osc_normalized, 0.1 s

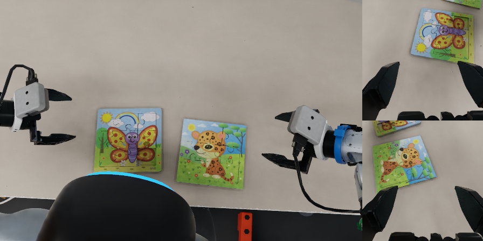R 250 -206 78, 20 74 -64, 96 -27 -1, 81. L 232 214 78, 25 -72 -65, -94 -34 1, 81. Camera 64 -44 672, 31 4 -95, 14 -99 0

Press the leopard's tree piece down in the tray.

[0.000, 0.000, 0.000, 0.000, 0.000, 0.000, -1.00, 0.000, 0.000, 0.000, 0.000, 0.000, 0.000, -0.99]
